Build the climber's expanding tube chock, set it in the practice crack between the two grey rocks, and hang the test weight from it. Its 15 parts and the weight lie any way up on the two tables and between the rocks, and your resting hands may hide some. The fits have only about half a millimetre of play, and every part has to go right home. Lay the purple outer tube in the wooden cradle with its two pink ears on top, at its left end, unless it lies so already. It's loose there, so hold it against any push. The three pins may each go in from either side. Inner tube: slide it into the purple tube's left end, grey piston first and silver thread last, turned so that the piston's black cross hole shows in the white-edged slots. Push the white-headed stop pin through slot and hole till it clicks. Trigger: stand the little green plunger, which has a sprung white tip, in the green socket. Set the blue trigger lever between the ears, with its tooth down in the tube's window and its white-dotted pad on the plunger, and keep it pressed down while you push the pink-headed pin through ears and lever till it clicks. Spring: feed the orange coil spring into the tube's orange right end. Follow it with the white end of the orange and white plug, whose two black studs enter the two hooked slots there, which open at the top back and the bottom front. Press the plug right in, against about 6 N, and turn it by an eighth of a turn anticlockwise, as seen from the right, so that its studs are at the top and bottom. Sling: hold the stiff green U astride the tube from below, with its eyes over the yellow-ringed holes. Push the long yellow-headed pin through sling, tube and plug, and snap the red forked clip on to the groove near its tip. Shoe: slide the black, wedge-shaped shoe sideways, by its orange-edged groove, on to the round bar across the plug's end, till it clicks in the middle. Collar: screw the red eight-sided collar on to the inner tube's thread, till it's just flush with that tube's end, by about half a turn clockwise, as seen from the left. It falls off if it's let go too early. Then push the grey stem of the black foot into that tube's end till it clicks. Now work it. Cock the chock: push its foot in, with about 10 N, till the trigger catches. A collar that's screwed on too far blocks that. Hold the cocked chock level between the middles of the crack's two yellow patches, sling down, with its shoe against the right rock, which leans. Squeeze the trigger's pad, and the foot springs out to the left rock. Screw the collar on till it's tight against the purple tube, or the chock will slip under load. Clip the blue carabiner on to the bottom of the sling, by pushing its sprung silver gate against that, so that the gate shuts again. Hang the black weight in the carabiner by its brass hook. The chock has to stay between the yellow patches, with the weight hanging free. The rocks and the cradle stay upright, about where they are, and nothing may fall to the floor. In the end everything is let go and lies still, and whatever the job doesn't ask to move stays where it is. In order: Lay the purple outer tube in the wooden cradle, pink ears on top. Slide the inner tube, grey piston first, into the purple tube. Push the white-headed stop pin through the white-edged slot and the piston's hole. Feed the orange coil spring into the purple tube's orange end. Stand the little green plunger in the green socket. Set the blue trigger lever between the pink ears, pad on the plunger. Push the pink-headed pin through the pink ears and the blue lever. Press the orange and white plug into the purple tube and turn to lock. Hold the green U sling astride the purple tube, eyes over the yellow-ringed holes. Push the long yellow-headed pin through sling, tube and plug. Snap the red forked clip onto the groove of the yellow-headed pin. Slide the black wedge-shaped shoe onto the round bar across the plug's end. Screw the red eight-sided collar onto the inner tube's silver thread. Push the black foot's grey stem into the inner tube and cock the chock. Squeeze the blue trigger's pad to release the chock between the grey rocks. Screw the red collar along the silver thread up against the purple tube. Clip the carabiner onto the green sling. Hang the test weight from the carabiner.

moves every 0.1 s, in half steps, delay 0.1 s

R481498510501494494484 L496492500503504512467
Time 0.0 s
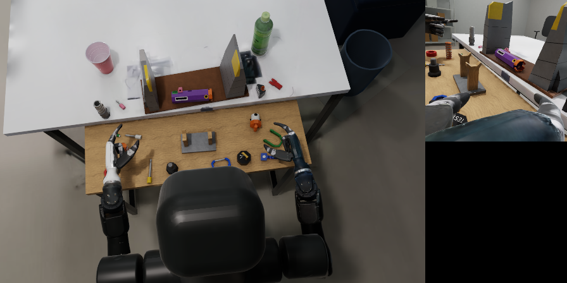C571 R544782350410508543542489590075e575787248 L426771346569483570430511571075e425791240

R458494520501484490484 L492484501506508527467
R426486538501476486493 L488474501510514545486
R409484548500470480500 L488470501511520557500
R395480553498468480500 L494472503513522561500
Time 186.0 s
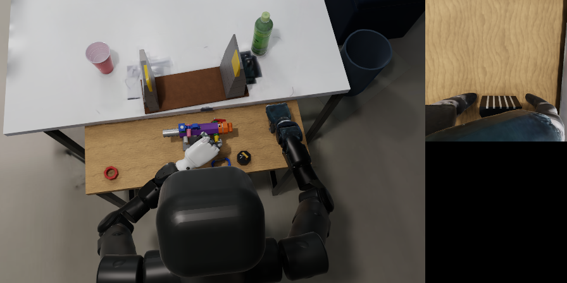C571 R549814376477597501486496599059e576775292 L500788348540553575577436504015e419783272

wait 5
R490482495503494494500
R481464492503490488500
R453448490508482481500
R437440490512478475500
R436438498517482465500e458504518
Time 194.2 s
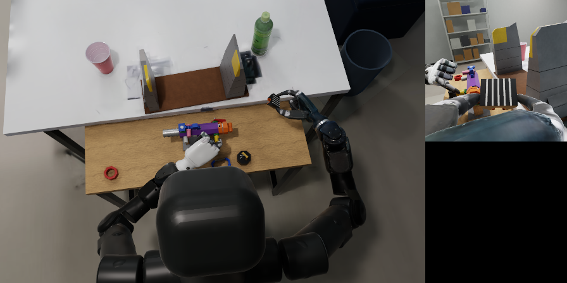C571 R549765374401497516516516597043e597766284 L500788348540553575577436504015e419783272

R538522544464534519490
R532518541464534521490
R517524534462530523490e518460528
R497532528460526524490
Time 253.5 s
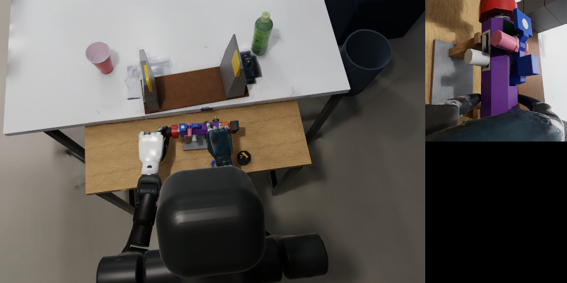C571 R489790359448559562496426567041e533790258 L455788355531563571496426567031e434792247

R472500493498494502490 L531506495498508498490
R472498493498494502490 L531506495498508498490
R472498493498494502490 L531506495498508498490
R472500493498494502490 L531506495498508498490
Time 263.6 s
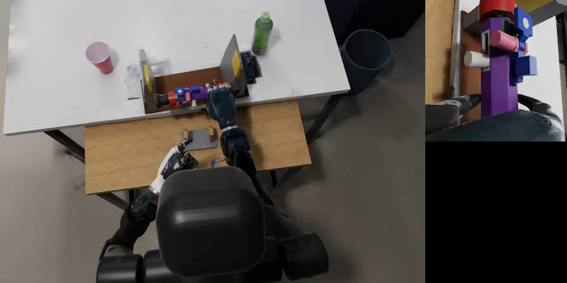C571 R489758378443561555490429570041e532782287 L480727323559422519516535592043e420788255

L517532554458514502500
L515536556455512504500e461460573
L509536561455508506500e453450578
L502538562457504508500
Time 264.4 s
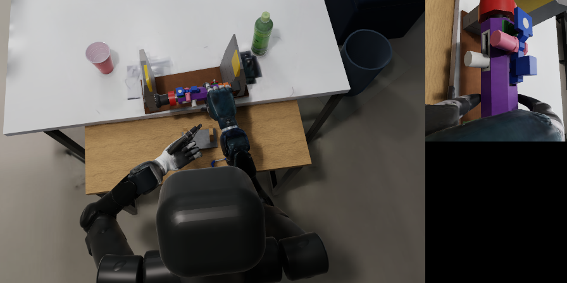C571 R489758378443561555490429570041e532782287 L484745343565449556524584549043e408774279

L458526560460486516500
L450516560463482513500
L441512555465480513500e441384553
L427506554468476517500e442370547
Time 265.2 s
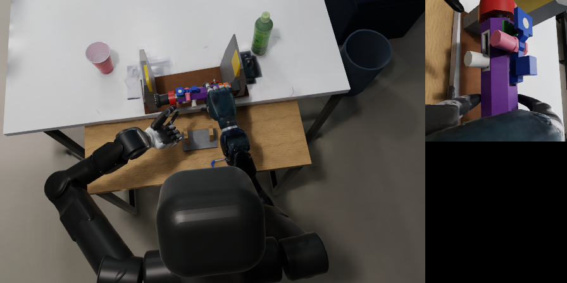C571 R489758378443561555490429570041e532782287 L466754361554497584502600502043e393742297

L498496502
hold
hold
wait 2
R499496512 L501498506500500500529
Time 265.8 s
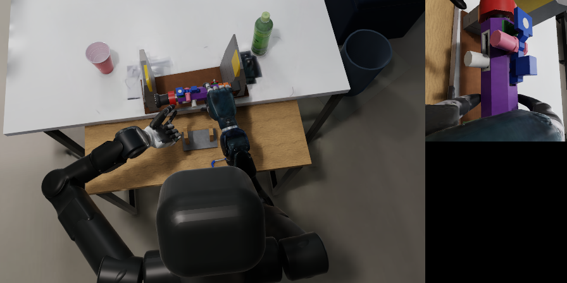C571 R489758378443561555490429570041e532782287 L465754361554498584501600502043e392740297

R498494526 L501500512500498500529
R494492544 L502498526500494500514
R491490553500498498490 L505498537500492498505e508464523
R489490557 L508496547502492498500e511456529
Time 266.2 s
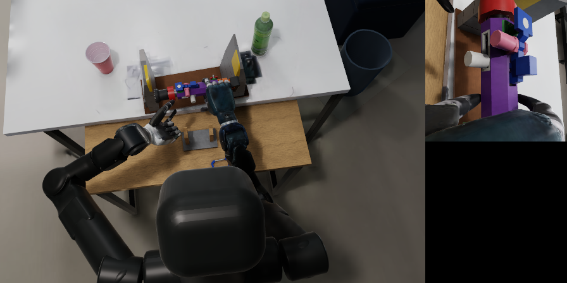C571 R488758383443562554490429570041e531780291 L465754364551498586502600501068e394739299

R491488559 L501494554502490504500
R491490559 L500494562500488502500
R491492555 L509498561500488500500
R495490534 L507500539500492500500
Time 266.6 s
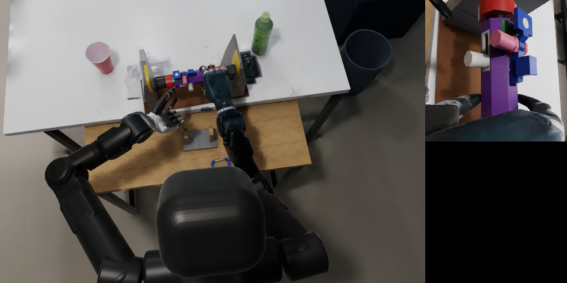C571 R486758394443562554490430570041e530775299 L465754375544498590501600501068e397733304

R500488522 L507498533502494500500e516480518
R505492516 L505498535502494500500e516478520
R507498517 L501496536502494502500
R507498511 L504496522
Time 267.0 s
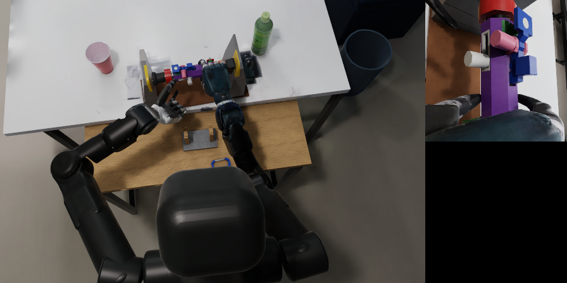C571 R485757398443562554489429570041e530772303 L465754382540498592501600502068e401731308

R508498505 L505500516500496500500
R508498503 L503502516
R510500503 L505500516500496500500
R510500503 L502500518
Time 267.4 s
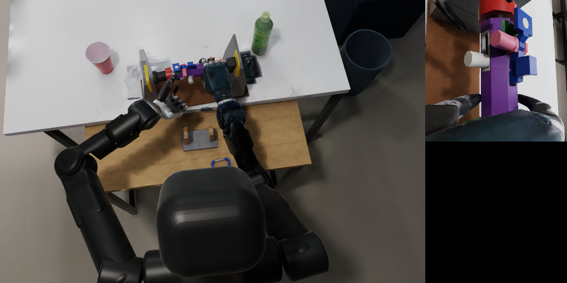C571 R486757399443562554489429570041e530771303 L466754386538498593501600502068e403730310

R510500501 L505500514
R510500501 L503500514500498500500
R514502503 L503500514
R514502503 L505500509
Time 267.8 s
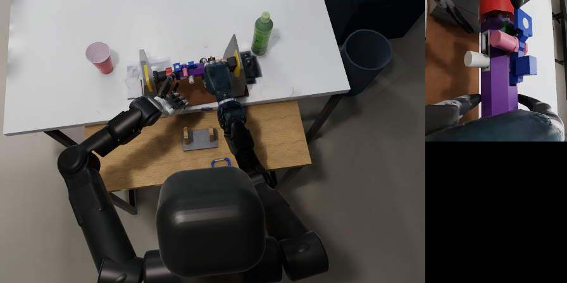C571 R486756399443562554489429570041e531771303 L466754389536498593501600502068e405730311

R512502503 L504500502
R508502501
R508502501
R510502501
R508502501
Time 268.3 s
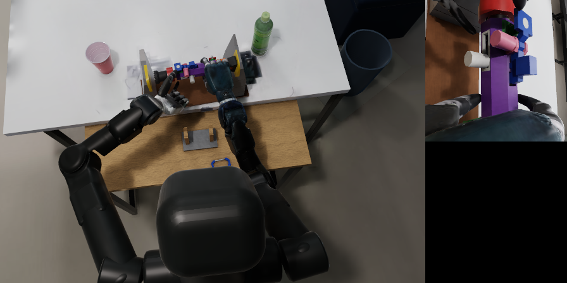C571 R487756399443562554489429569041e531771304 L466754389536498593501600502068e406730311

R508504503
R506502503
R506502501
R506502503
R504502502
R504502502
R504502502
R504502502
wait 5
R500500500 L503500510
R498498502500502502490 L505500516
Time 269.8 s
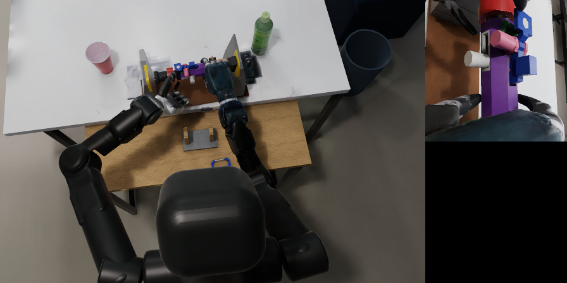C571 R487757399442562554488429569041e532771304 L466754389536498593501600502068e406730311

R496498502 L509498517
R496498500 L505498511
L505500511
R496498500500502500490 L505500512500498500500
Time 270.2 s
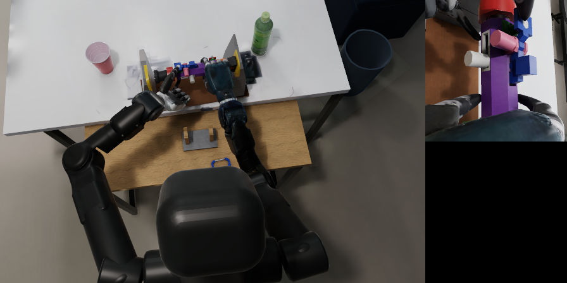C571 R487756399442561554489429570041e531771304 L467754392536498593501600502068e409729313

L507500513
R496498500 L507498513
L503498508
L502498504
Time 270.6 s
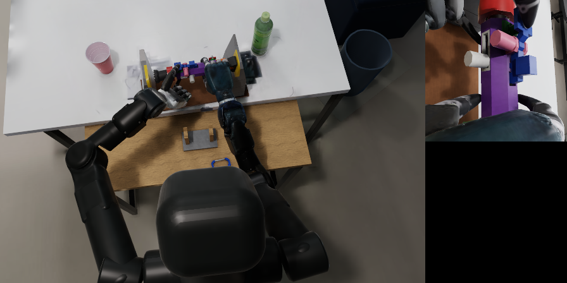C571 R487756399443561554490429570041e531771303 L468754395535498594501600502069e410729314

hold
hold
hold
L502500500500500498460
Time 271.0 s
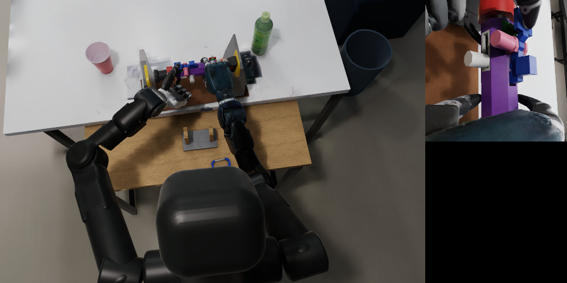C571 R487756399443561555490429570041e531771303 L468754395535498594501600502069e411729314

L502500500500500498460
L500500500500500500463
L500502498498500500464
L500500498500500500464
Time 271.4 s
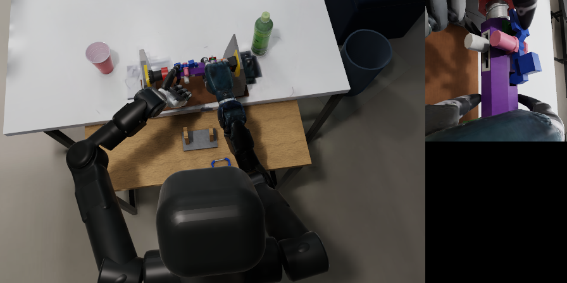C571 R487756400443561555491429570041e531771303 L468754395535498594501600502055e411729314

hold
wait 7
L502500500500500500524
L502500500500500500524
L500500500500500500515
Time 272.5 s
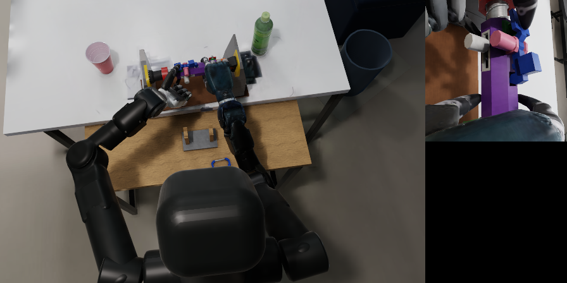C571 R487756400443561555491429570041e531771303 L468754395535497594501600502061e411729314

L498502502498500500505
L498502502
hold
hold
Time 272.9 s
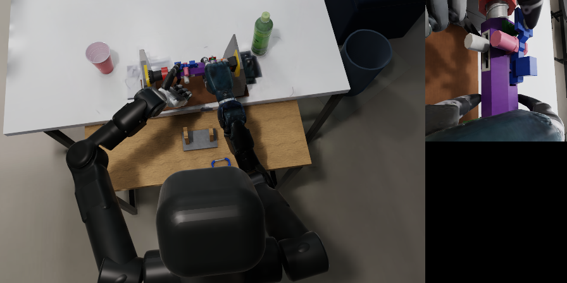C571 R487756400443561555491429570041e531771304 L468754395535497594501600502068e411729314

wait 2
L493500493498496500500
L487500487498494500500
L475500486492486499500
L461502490486478501500
L456502494484476501500
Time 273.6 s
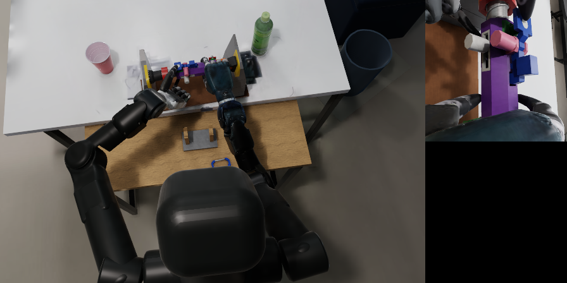C571 R487756400443561555490429570041e531771304 L465754393529502596501600498068e410728314

L454500496484476501500
L466500501486480501500
L477496510490484501500
L493496515496492500500
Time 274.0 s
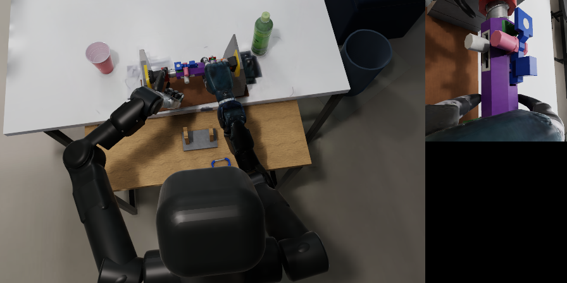C571 R487756400443561555490429570041e531771304 L457756392514514598501599486068e410727314

L505496516
L505498511
L503496506
L502496502
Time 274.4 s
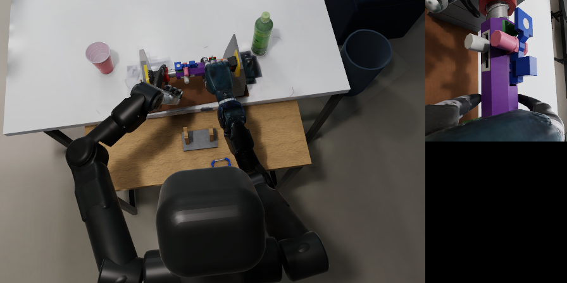C571 R487756400443561555490429570041e531771304 L457756394511516598501599484068e412726315

L502496502
hold
L502496502
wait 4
L498500498500500500460
L498500496500500502460
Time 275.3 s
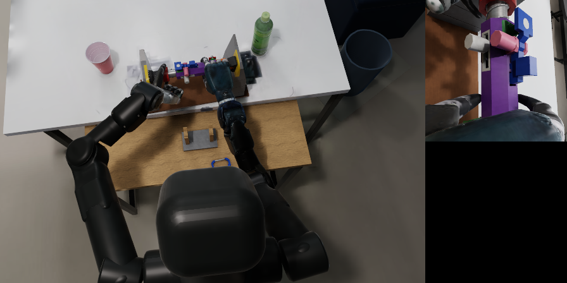C571 R487756400443561555490429570041e531771304 L457756394511515598502599484061e412725315

L498502498500498502478
L500500498500500502486
L498500498516500503486
L496500498532498507486
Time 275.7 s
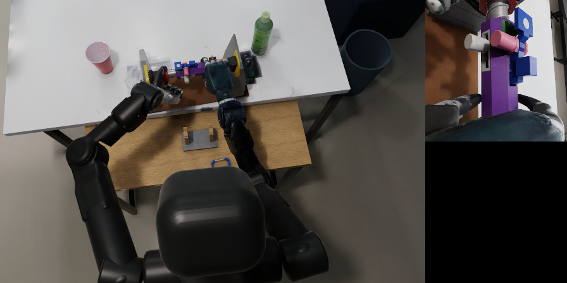C571 R487756399443561555491429570041e531771304 L457756394510514599501599486046e412727315

L503502494551500509490
L507504493565502510490
L505508490569502510490
L503512490568498506490
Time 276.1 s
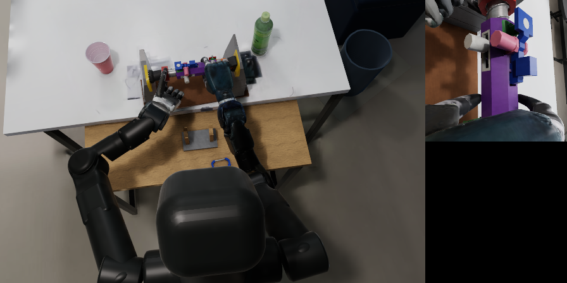C571 R487756400443561555491429570041e531771304 L457756395512476596492597525046e410740309

L503514490568498506490
L503516490568500506490
L503518490568500508490
L503520492567498510490
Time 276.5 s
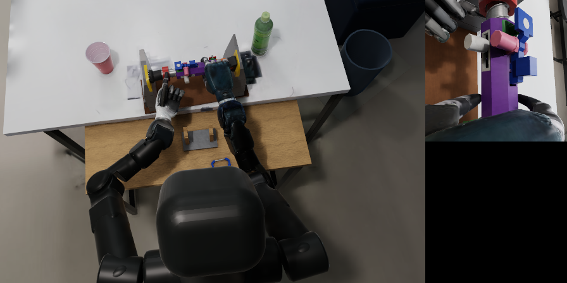C571 R487756400443561555491429570041e531771304 L458755395516432572486570570046e417761299

L503520494556498507490
L503520494544498504490
L500516496524496500490
L500514498504496496490
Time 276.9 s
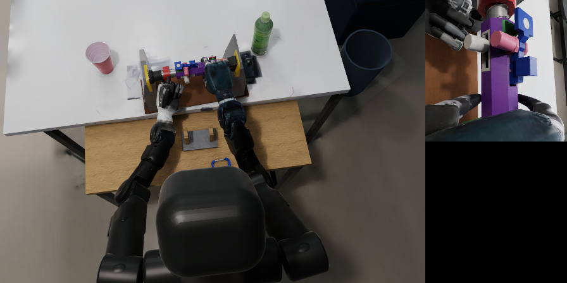C571 R487756399443561555491429570041e531771304 L458756395521411540483537591046e434772296

L502508498
L500508498
L498506498
L498508498
L498506498
L500506498
L500506498
L500506498
L500506498
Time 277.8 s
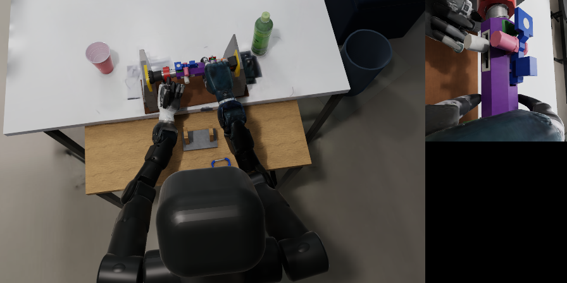C571 R487756399443561555490429570041e531771304 L458756395519410539483536592046e438772296

L500506498
L500504498
L500504498
L500504498
L500504498
L500504498
L500504498
L500506500500500500533
L502504500500500500533
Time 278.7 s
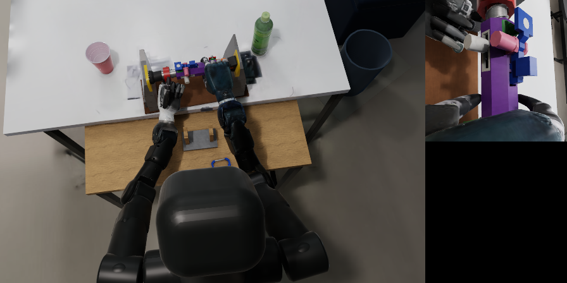C571 R487756399443561555490429570041e531771304 L458756395520410539483536592049e438772295

L500504500498500500518
L502492500502500500505
L502490502
L502492502
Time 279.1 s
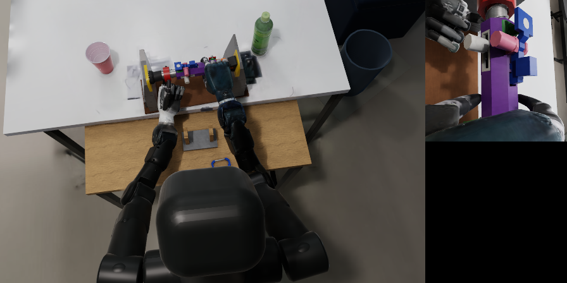C571 R487756399443561555490429570041e531771304 L458758394520411540482537591068e438773295

L500494502
hold
hold
hold
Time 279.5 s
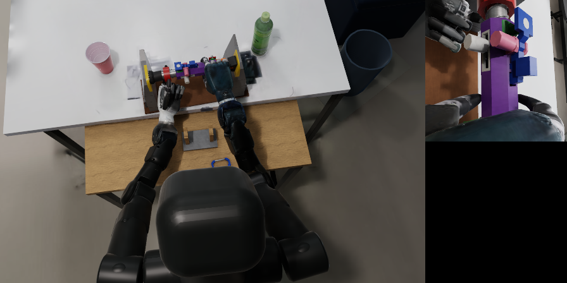C571 R487756399443561555490429570041e531771304 L458757394520411540482537591068e438773295

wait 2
L498500500498502500500
L498502500482502498500
L500502500468502495500e485528463
L497500492447502491500e478532456
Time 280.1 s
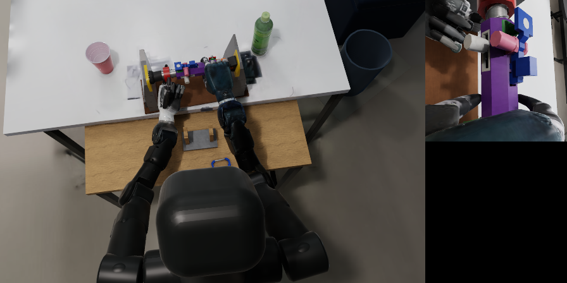C571 R487756399443561555490429570041e531771304 L459757395520414547483544588068e436773294

L487500491425496483500
L495486488419500483500
L493476493417500484500
L492472503415500486500
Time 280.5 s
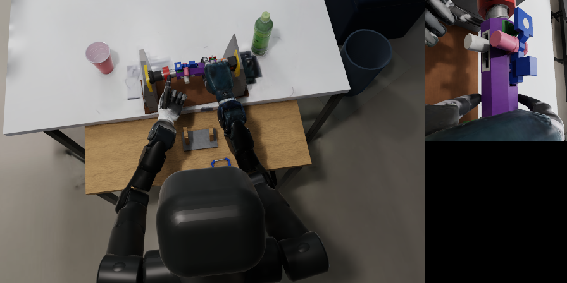C571 R487756400443561555490429570041e531771304 L459759393513451586491586550068e431772293

L491470511415498486500
L470466517427500505500
L458460522433496508500
L463448527471494509500
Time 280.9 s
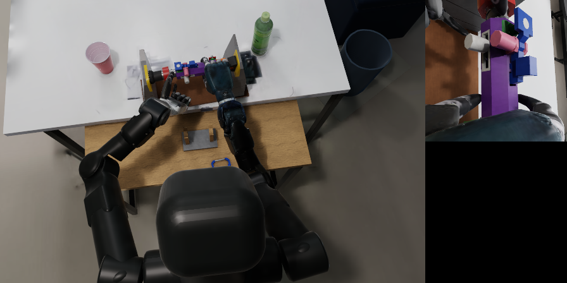C571 R487756400443562555490429570041e531771304 L462760392514507599505600492069e415741311

L476462520499496508500
L494498501
L498508496
L498506496
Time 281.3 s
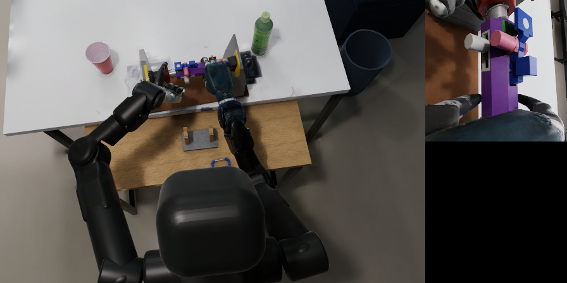C571 R487756400443562555490429570041e531771304 L458754395511514598502599486069e413726316

L500506498
L500504498
hold
hold
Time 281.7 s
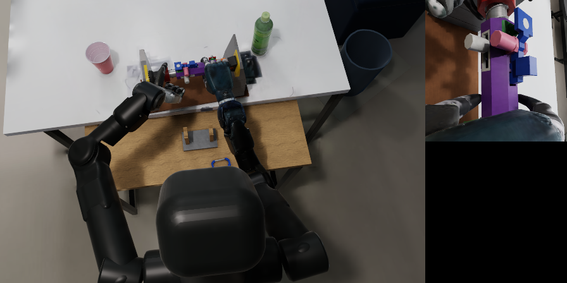C571 R487756400443562555490429570041e531771304 L458755395511514598502599486069e413726316

hold
L494508495498498502460
L489514493498496502460
L491510493500496502478
L492506495500496500485
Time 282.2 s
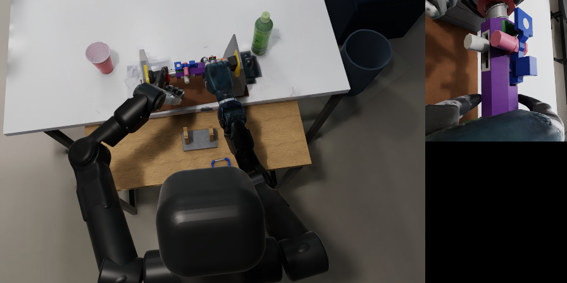C571 R487756399443561555490429570041e531771304 L458756394510515598501599485046e413727315

L494504497514498503485
L494502497528500505485
L498506496547500508490
L500506496561500510490
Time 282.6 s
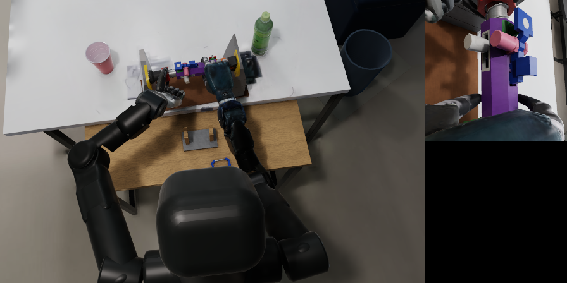C571 R487756399443561555490429570041e531771304 L458756394510500600497600501046e412732313

L501512492565500510490
L499516492564498508490e522632440
L497518494564498506490
L497520494564498506490
